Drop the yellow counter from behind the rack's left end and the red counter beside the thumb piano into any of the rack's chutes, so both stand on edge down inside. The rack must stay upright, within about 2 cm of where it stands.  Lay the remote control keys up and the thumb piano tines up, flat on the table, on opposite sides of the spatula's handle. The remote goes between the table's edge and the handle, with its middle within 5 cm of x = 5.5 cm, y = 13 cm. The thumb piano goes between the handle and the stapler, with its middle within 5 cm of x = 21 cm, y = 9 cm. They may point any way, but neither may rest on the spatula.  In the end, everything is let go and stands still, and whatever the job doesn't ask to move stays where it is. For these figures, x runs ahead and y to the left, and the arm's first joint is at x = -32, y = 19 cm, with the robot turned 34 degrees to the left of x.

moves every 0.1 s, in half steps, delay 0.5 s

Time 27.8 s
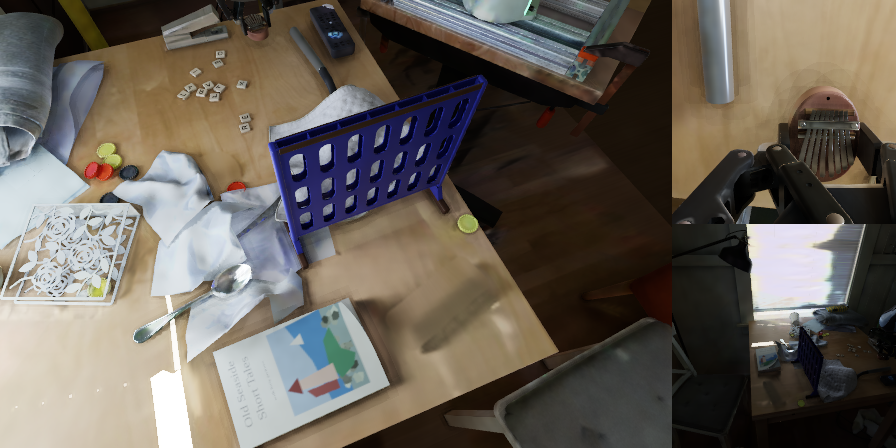C562 R458625438502600501411502454051e542479444

R494510497
R494510497
R495508495
R495508495
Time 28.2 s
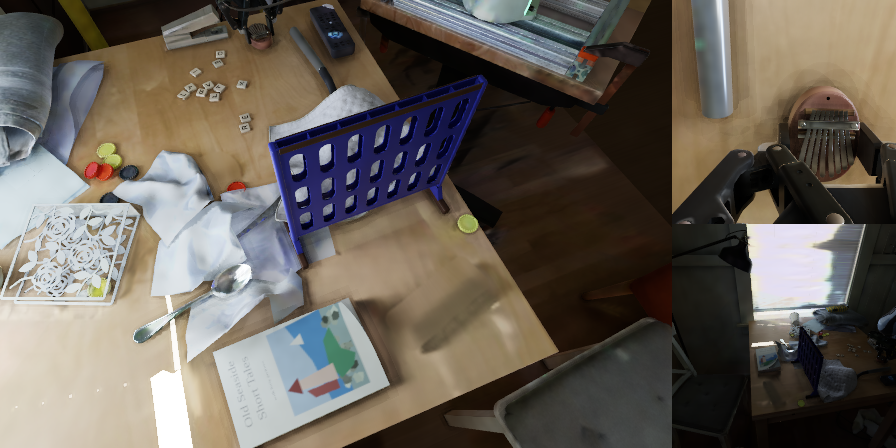C562 R459629437502600501411502454051e540481443

R495506495
R495506495
R496506497
R500504500
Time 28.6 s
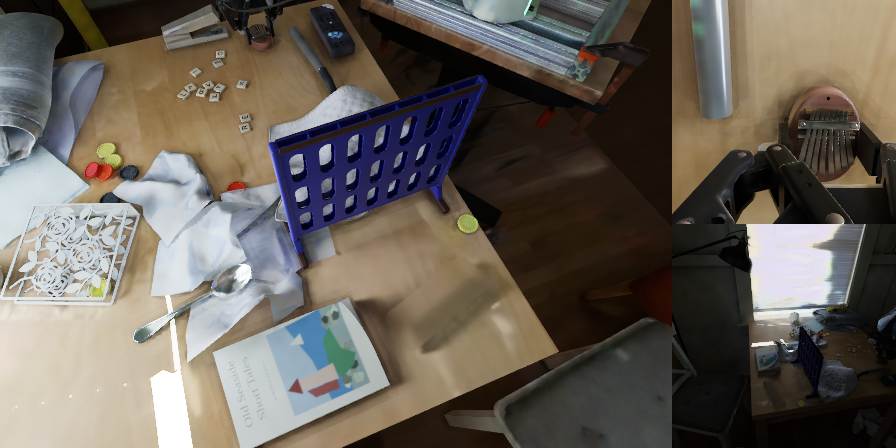C562 R459630438502600501411502454051e540482443

hold
hold
hold
hold
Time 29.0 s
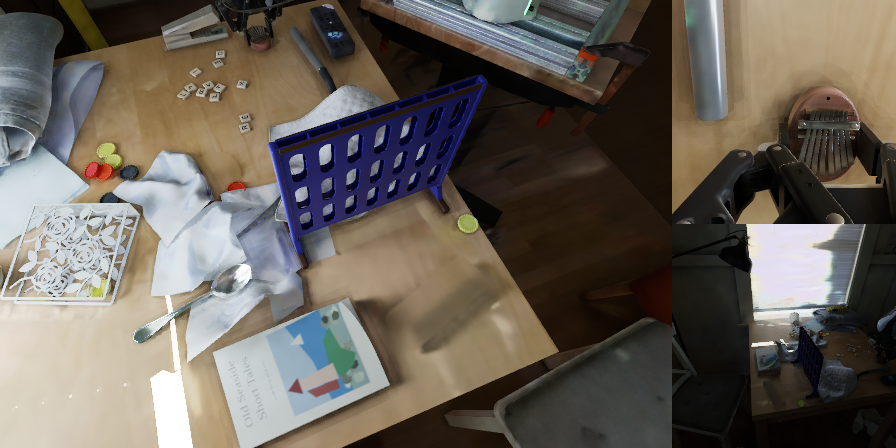C562 R459630437501600500412501453051e539482443

R502500500500500500518
R502500500500500500518
R502496500500500500518
R504494501500500500512
R504466501
